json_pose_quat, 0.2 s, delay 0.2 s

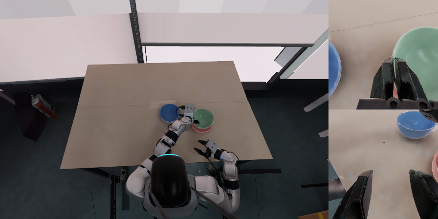R 207 -165 121, 54 74 -41, 79 -61 -5, 42. L 398 -160 106, 64 -43 -63, -36 -90 25, 4. Camera -31 33 975, 47 -3 -88, -4 -100 1
{"right": {"position": [0.207, -0.165, 0.121], "rotation": [0.257, -0.759, -0.360, -0.478], "gripper": 0.042}, "left": {"position": [0.398, -0.160, 0.106], "rotation": [0.190, 0.896, -0.121, 0.383], "gripper": 0.004}}

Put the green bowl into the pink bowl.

{"right": {"rotation": [0.257, -0.759, -0.360, -0.477], "gripper": 0.040}, "left": {"position": [0.394, -0.164, 0.084], "rotation": [0.186, 0.897, -0.126, 0.380], "gripper": 0.000}}
